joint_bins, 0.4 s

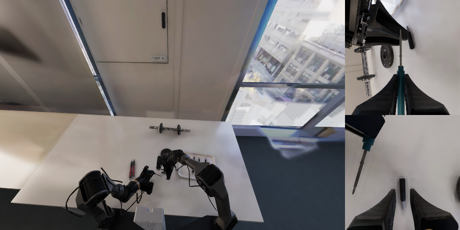R joints 41 116 -74 26 44 -68, 273 20 36, -4 31 -95, 100 3 -3, 22. L joints -50 94 -8 -15 -51 81, 237 105 69, 71 -45 -54, -52 18 -83, 9. Camera -100 -42 952, 71 4 -71, 6 -100 1

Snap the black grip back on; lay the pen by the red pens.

129 135 132 133 119 121 56 128 128 128 128 128 128 0
